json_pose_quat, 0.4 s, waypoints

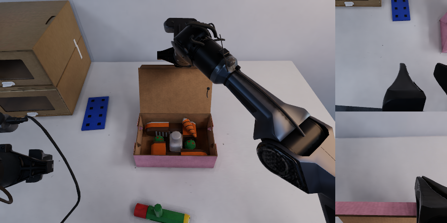R 529 -11 217, 72 2 -69, 0 -100 -3, 0. L 199 303 211, 57 2 -82, 3 -100 -1, 45. Camera 10 31 575, 65 1 -76, -1 -100 -1
{"right": {"position": [0.529, -0.011, 0.217], "rotation": [0.015, -0.919, 0.005, -0.393], "gripper": 0.000}, "left": {"position": [0.199, 0.303, 0.211], "rotation": [0.009, -0.954, -0.012, -0.299], "gripper": 0.045}}

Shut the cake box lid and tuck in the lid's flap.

{"right": {"position": [0.466, -0.012, 0.214], "rotation": [-0.005, -0.938, 0.013, -0.347]}, "left": {"position": [0.199, 0.303, 0.210], "rotation": [0.010, -0.954, -0.012, -0.299], "gripper": 0.046}}
